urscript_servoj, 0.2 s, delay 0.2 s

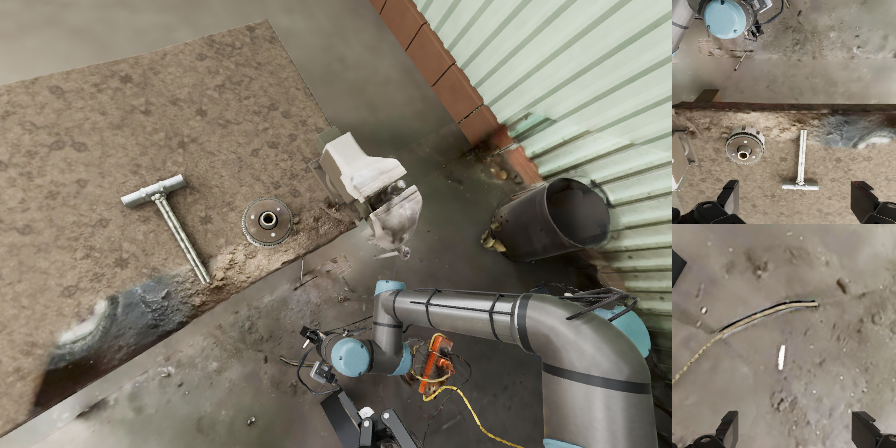R joints 141 -32 100 -160 -88 113, 274 261 160, -1 6 -100, 88 47 2, 87. L joints 71 -126 112 -102 -81 -16, 377 369 807, 46 1 -89, 0 100 1, 88. Camera 525 341 1128, 4 -32 -95, -51 -82 26
servoj([2.4619, -0.5607, 1.7466, -2.7913, -1.5291, 1.9759]) # right
rq_move(1) # right
servoj([1.2448, -2.1924, 1.9486, -1.7816, -1.4088, -0.2837]) # left
rq_move(0) # left

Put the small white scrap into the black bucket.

servoj([2.5423, -0.2604, 1.4920, -2.7968, -1.5691, 2.1807]) # right
